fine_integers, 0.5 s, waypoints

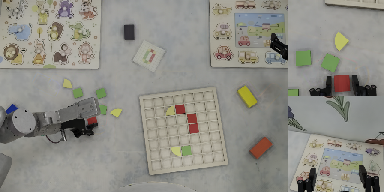R 463 -322 202, 80 23 -55, 27 -96 -1, 71. L 266 175 15, 19 -54 -82, -94 -34 0, 33. Camera 146 19 1019, 19 1 -98, 4 -100 0
46294,-32153,20176,-26237,-3632,-14174,7060,26632,17464,1548,22111,-15614,6973,3300

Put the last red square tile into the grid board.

46294,-32153,20176,-26237,-3632,-14174,7060,26649,17435,2016,22065,-15659,6977,1886
